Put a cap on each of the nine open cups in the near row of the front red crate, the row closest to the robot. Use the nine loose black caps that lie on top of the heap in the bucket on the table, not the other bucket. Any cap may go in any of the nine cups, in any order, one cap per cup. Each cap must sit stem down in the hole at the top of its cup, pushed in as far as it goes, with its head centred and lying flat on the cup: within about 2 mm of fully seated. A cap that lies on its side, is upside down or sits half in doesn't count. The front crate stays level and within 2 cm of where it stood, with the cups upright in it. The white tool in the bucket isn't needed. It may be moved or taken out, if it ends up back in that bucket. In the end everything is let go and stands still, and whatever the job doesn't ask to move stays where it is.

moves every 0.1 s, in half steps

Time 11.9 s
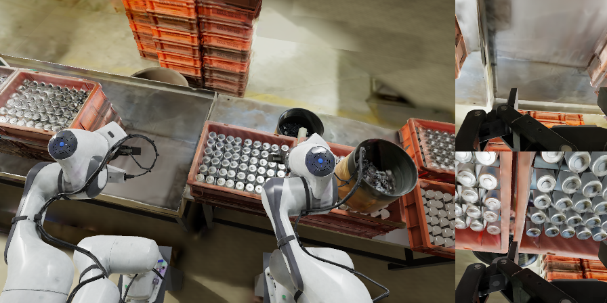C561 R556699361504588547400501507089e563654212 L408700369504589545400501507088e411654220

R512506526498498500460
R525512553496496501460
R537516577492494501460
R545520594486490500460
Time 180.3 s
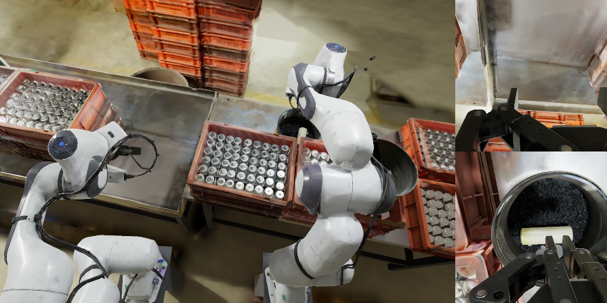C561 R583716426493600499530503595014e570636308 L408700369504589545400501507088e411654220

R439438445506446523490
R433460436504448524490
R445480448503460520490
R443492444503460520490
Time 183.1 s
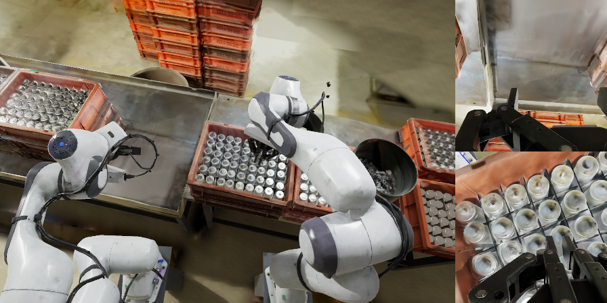C561 R531718365482589459414506551014e566628279 L408700369504589545400501507088e411654220

R424502441495466519490
R423504437493466519490
R427506439493468519490
R437506445495472519490
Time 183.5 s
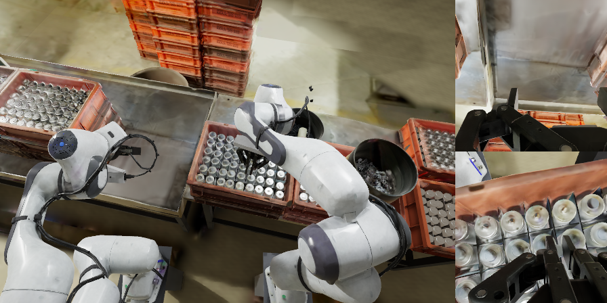C561 R522721355487587452407506536014e565628278 L408700369504589545400501507088e411654220

R446504454495478517490
R454500463497482517490
R462496476497486517490
R467496481499490516490
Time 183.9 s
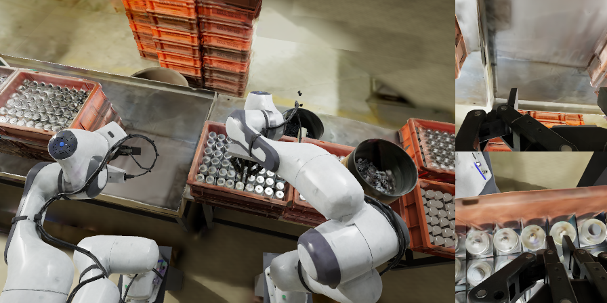C561 R519723349491586449404506528014e564628277 L408700369504589545400501507088e411654220

R471496484499492516490
R471496484499492516490
R471496486499494516490
R471496486499494516490
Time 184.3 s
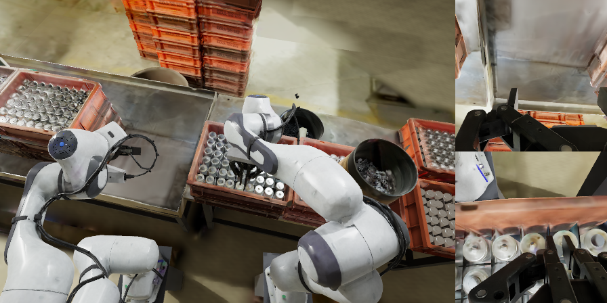C561 R518725346492585448403506524014e564627276 L408700369504589545400501507088e411654220

R472496488499494516490
R470494491501494516490
R471492496501496516490
R472490500501498516490
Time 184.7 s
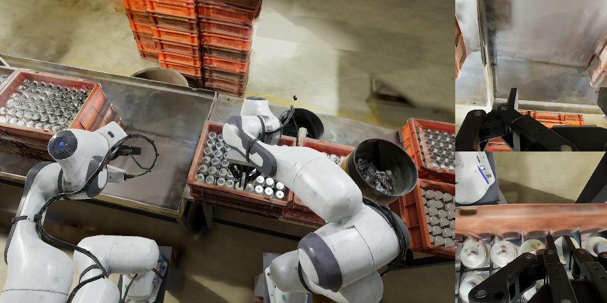C561 R517725344493584447403506522014e564627275 L408700369504589545400501507088e411654220

R474490504500498514490
R474490504500498514490
R474490504500498514490
R475490506500498514490
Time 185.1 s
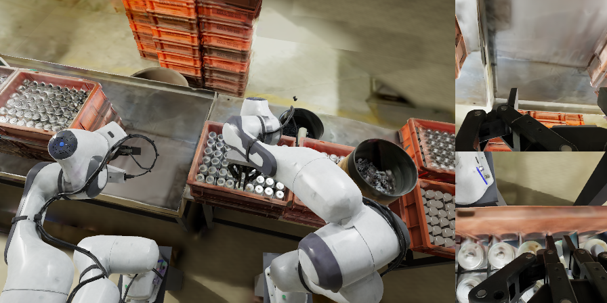C561 R516725344491584447403504522014e564627275 L408700369504589545400501507088e411654220

R481492507502498512490
R487492508501500508490
R493494507
R497494507
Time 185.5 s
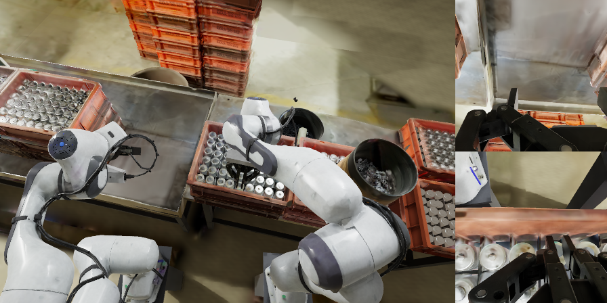C561 R514725344488584447402500521014e564627275 L408700369504589545400501507088e411654220

R499496506
R501496506
R503498504
hold
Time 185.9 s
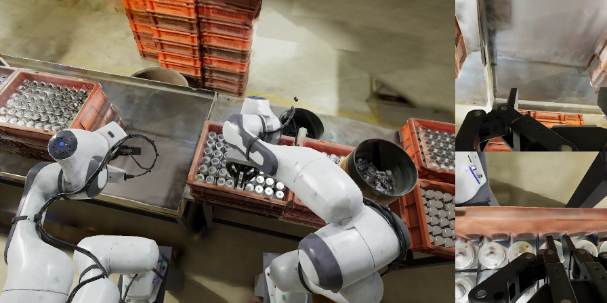C561 R514724344488584447402499522014e564627275 L408700369504589545400501507088e411654220

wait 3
R500502500
R502504500
R502506500
R502510500498500498490
R502516498496500499490
R501520496493500497490
R501520496493498497490
R501518496493498497490
R502516498
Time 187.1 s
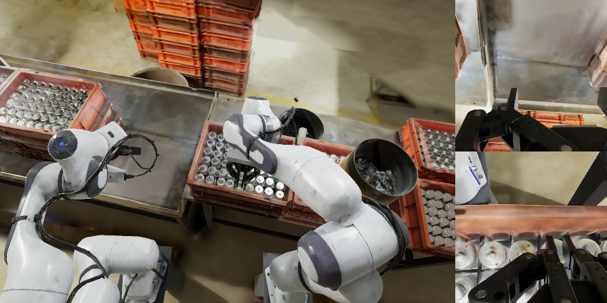C561 R514725344488583446402500522014e564627276 L408700369504589545400501507088e411654220

R502512498
R502510498
R502508498
R502508498
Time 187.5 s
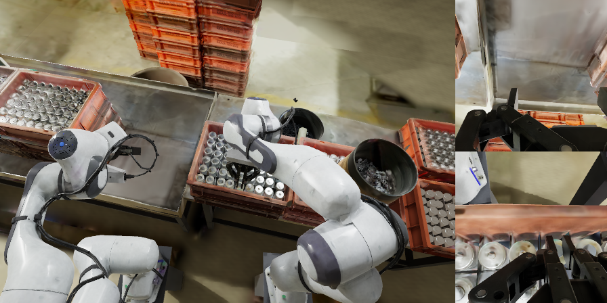C561 R514726344488583445402500522014e564628277 L408700369504589545400501507088e411654220

R500506500
R500504500
hold
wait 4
R503500504
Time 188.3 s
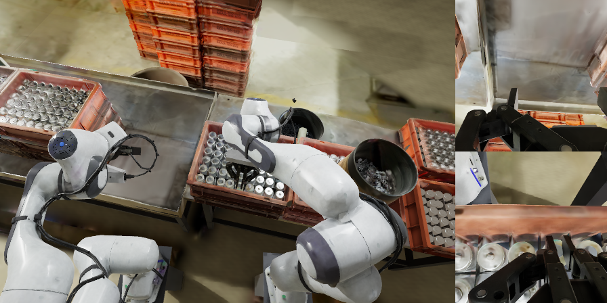C561 R514726344488582444402501521014e563628278 L408700369504589545400501507088e411654220

R503500504502500500514
R502500502502500500511
R504500501502500500511
hold
